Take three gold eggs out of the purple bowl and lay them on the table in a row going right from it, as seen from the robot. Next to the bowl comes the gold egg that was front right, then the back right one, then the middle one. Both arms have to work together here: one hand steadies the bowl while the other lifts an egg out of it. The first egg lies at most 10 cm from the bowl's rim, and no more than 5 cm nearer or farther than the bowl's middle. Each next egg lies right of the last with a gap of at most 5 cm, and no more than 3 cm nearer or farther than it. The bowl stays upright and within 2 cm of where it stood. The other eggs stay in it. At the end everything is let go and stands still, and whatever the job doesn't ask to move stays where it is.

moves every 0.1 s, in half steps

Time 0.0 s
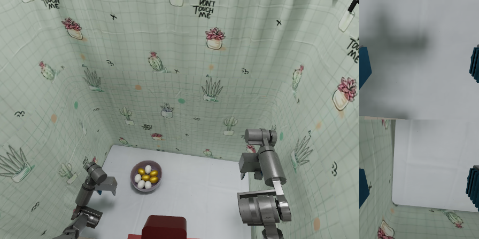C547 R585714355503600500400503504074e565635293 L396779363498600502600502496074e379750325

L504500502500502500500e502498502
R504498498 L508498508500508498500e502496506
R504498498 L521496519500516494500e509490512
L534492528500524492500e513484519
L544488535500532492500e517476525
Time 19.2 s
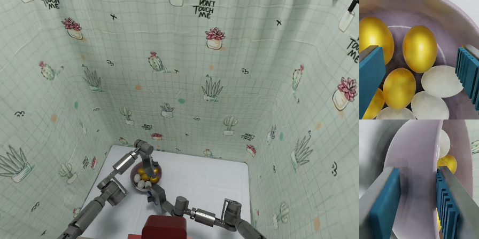C547 R451795376439546564486414549025e560747315 L459785398517598496525492403056e417711344

L510484503500500500506
L504494502
Le492506500
Le492508500
Le492508502
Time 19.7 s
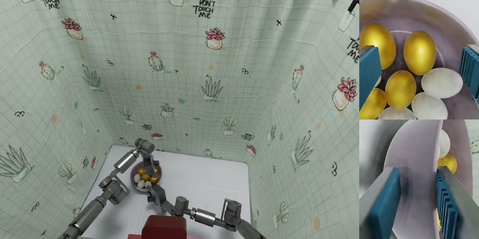C547 R451795376439546564486414549025e560747315 L460783398518598496525492403059e419708344

Le490508503
Le490508503
L498512498502504496495e480528503
L496522496502506494495e468544502
L490532493500504496492
L494530494500504496493
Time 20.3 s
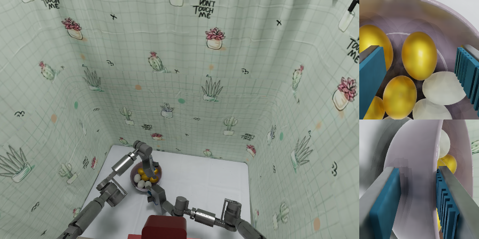C547 R451795376439546564486414549025e560747315 L460788398521598496521492402051e414715344

L494530496500506494500
L496518498
L498516498
L498520496500502498500
L498522496
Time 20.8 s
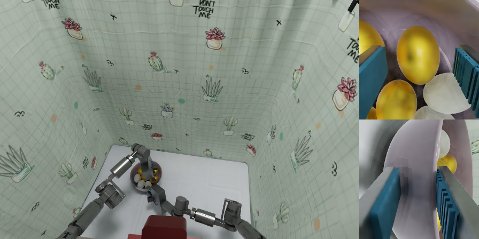C547 R451795376439546564486414549025e560747315 L459793397524597496517491402049e412719343

L498520498
L500516498
L500514498500502498500
L500514498
L498512500
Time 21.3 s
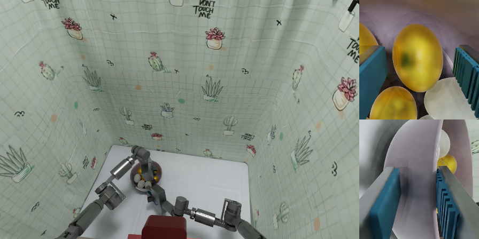C547 R451795376439546564486414549025e560747315 L459797396525597495516491402049e411722343

L498510500
L500510500
L500510500
L500508498
L500506498
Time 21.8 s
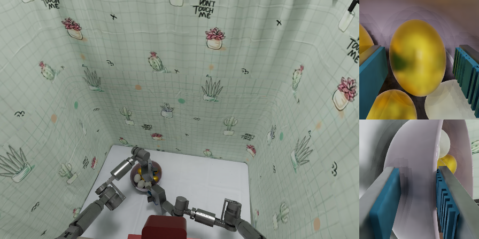C547 R451795376439546564486414549025e560747315 L459800396525597495516491402049e411722343

L500506500
L500506500
L500506500
hold
L500502500
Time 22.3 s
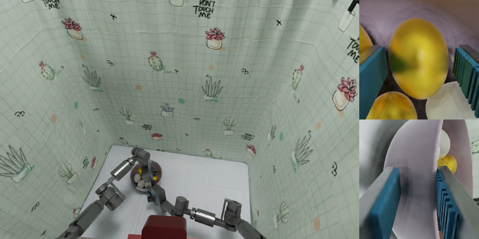C547 R451795376439546564486414549025e560747315 L459801396525597495517491402049e412723342

L500504500
L500506500
L500504500
L500502500
L500504500
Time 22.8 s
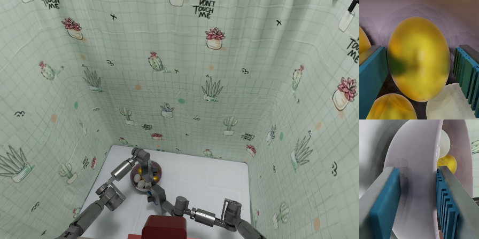C547 R451795376439546564486414549025e560747315 L459802396525597495517491402049e412723342

L500506502
L500506500
L500504500e492498502
hold
L498502500500500500495
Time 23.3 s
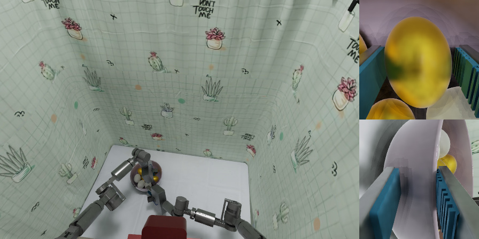C547 R451795376439546564486414549025e560747315 L459803396525597495516491402048e412722343

L500500500500500500495
L500500500500500500491
L502500500500500500491
L500500500500500500491
L500500500500500500495
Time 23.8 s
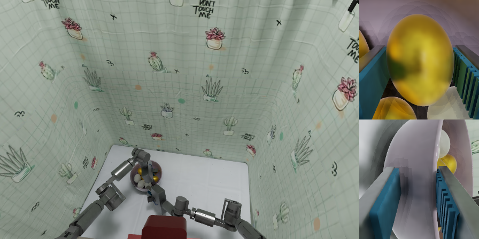C547 R451795376439546564486414549025e560747315 L458803396525597495516491402043e412722343

L500500500500500500495
L500500500500500500495
L500500500500500500506
hold
hold
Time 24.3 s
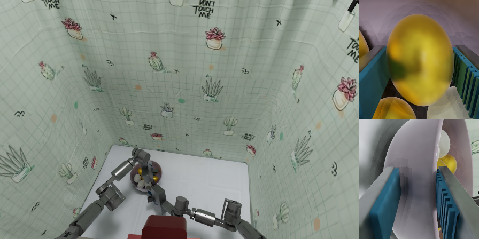C547 R451795376439546564486414549025e560747315 L458803396525597495516491402044e412722343

L500492502
L500484502
L500476504
L498474502
L498472502
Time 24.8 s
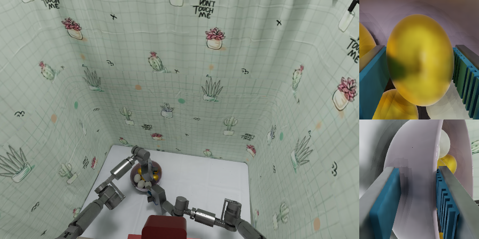C547 R451795376439546564486414549025e560747315 L459798396525597495516491402044e411721343

L498472502
L500470504
L500472504
L500472504
L498478502
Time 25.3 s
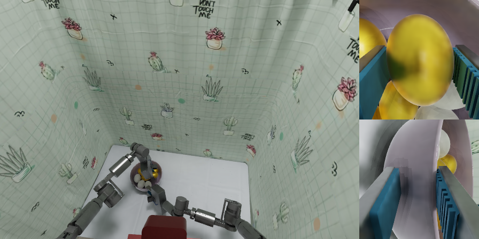C547 R451795376439546564486414549025e560747315 L458791397525597495516491402044e411717344

L498476502
L498474504
L500470504
L500470504
L500472502
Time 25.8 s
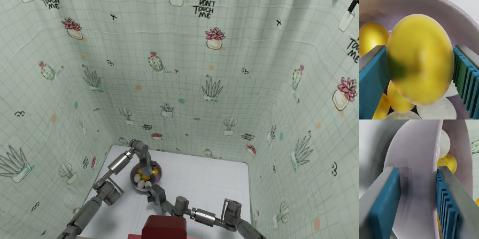C547 R451795376439546564486414549025e560747315 L458784398525597495516491402044e410714345

L500470502
L500470504
L500478504
L500490500
hold
